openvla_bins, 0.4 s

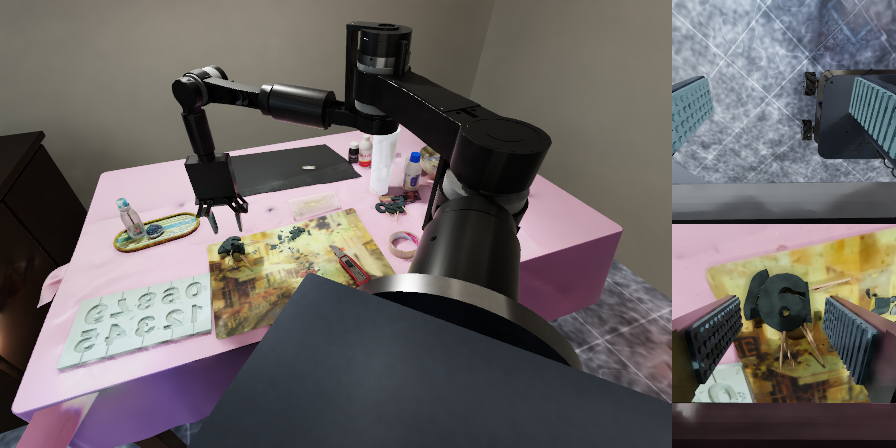R -286 9 849, 1 76 65, 99 -10 10, 55. L -469 556 65, 0 76 65, 43 -59 69, 84. Base. Head -65 40. Camera 642, -1 -76 -65

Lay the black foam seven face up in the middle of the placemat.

131 125 127 128 128 128 175 128 128 128 128 128 128 255 128 128 128 128 128
